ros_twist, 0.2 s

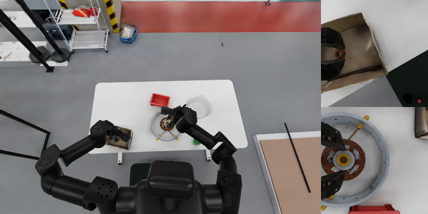R 454 -40 76, 4 34 -94, 99 -14 0, 45. L 355 317 47, 0 -1 -100, -87 50 0, 20. Camera 69 41 1227, 41 -2 -91, -2 -100 2

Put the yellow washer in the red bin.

right_twist: {linear: {x: -0.001, y: 0.002, z: 0.003}, angular: {x: 0.00, y: 0.01, z: 0.00}}
right_gripper: {position: 0.044}
left_twist: {linear: {x: 0.001, y: 0.000, z: -0.032}, angular: {x: 0.00, y: 0.00, z: 0.00}}
left_gripper: {position: 0.000}
